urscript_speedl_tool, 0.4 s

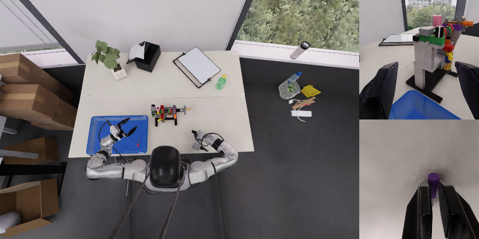R 144 1039 211, 7 98 21, -94 0 34, 9. L -255 855 245, 74 6 67, 67 2 -74, 59. Camera 1053, 1 95 30, 100 -1 0

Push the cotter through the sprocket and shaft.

speedl(in_tool([-0.010, 0.000, -0.044, 0.00, 0.00, 0.00]), a=5) # right
rq_move(255) # right
speedl(in_tool([0.000, 0.000, 0.000, 0.00, 0.00, 0.00]), a=5) # left
rq_move(71) # left
